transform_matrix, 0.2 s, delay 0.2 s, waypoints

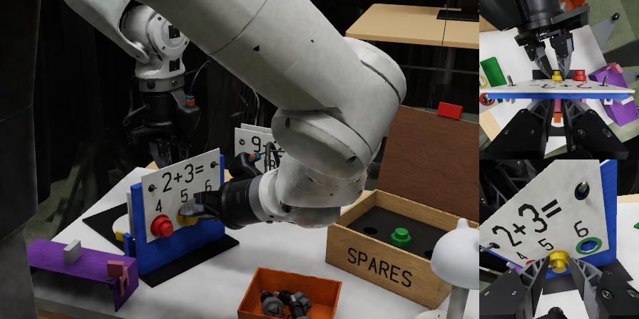R 382 -89 93, 19 88 -43, 77 -41 -50, 32. L 404 -44 156, -5 -10 -99, -88 47 0, 9. Camera -434 -465 611, 86 30 -42, 33 -94 0
right matrix: 0.616 0.765 0.187 0.382 0.236 -0.406 0.883 -0.089 0.751 -0.500 -0.431 0.093; gripper: 0.032
left matrix: -0.466 -0.883 -0.055 0.404 -0.878 0.469 -0.096 -0.044 0.110 0.004 -0.994 0.156; gripper: 0.009

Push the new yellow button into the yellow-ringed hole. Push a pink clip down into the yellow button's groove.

right matrix: 0.611 0.771 0.179 0.383 0.245 -0.399 0.884 -0.087 0.753 -0.496 -0.433 0.093; gripper: 0.000
left matrix: -0.459 -0.887 -0.045 0.403 -0.883 0.461 -0.094 -0.045 0.104 -0.003 -0.995 0.156; gripper: 0.000
